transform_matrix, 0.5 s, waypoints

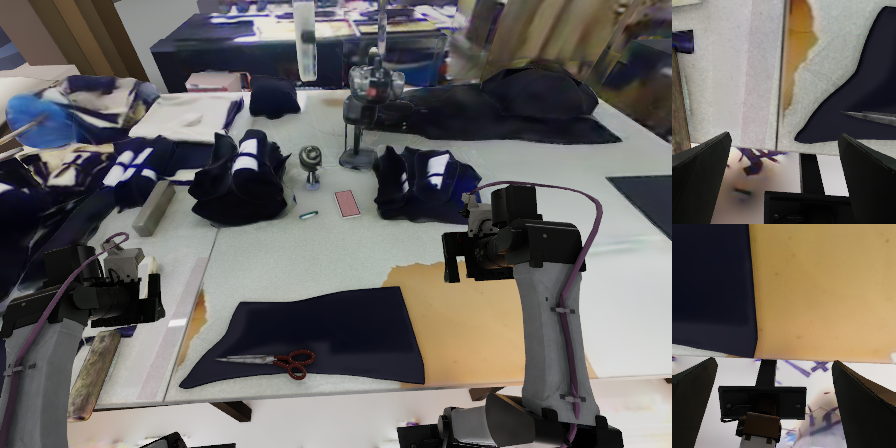R 270 -353 318, 50 -1 -87, -2 -100 0, 87. L 273 385 242, 53 3 -84, 3 -100 -2, 80. Camera -48 -41 853, 68 -5 -73, -8 -100 -1
right matrix: 0.867 -0.017 0.499 0.270 -0.014 -1.000 -0.009 -0.353 0.499 0.001 -0.867 0.318; gripper: 0.087
left matrix: 0.845 0.031 0.534 0.273 0.016 -0.999 0.034 0.385 0.534 -0.020 -0.845 0.242; gripper: 0.080

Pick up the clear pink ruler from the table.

left matrix: 0.702 -0.093 0.706 0.261 -0.070 -0.996 -0.061 0.442 0.709 -0.007 -0.706 0.081; gripper: 0.068
